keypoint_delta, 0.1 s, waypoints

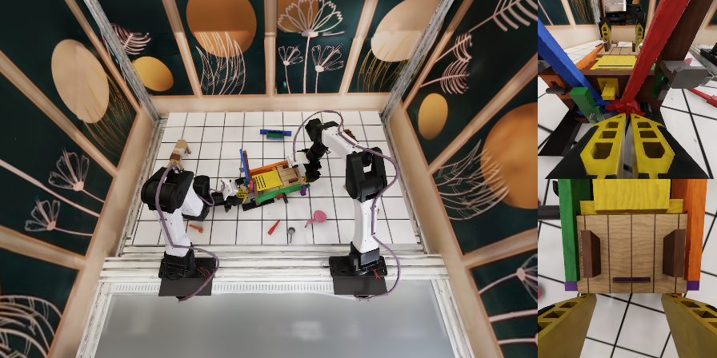R 128 886 556, -34 93 -11, -30 0 95, 79. L -110 913 462, 92 27 30, 31 -1 -95, 3. Camera 951, -1 86 51, 100 1 0

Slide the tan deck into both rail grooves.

R495508502497499504501499496 L499499500499501504502500496
